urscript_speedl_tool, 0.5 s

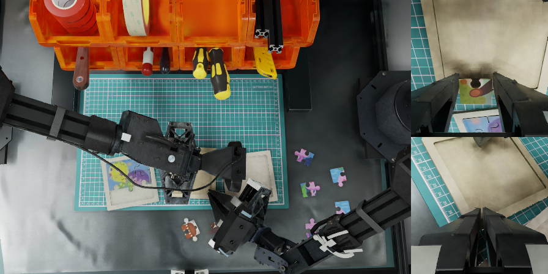R 42 770 24, -63 53 56, 51 -26 82, 0. L -33 761 85, -4 100 6, -3 6 -100, 28. Camera 790, 3 98 19, 100 -3 0

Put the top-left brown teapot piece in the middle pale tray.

speedl(in_tool([0.003, 0.001, -0.001, 0.00, 0.00, 0.00]), a=5) # right
rq_move(255) # right
speedl(in_tool([0.004, -0.009, 0.008, 0.00, 0.02, 0.02]), a=5) # left
rq_move(144) # left
